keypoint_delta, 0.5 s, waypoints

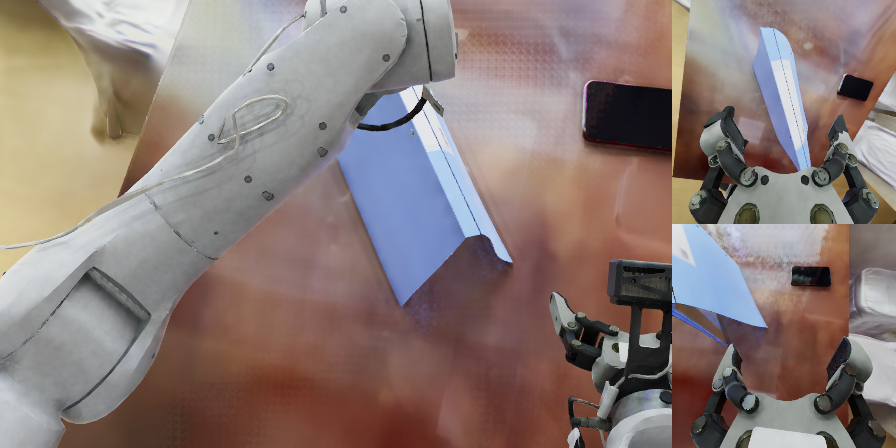R 280 814 192, 7 56 83, 100 0 -9, 121. L 55 743 428, 9 89 45, 98 -15 12, 116. Camera 1015, 0 95 32, 100 0 0

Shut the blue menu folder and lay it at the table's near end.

L523501498492501503502501492
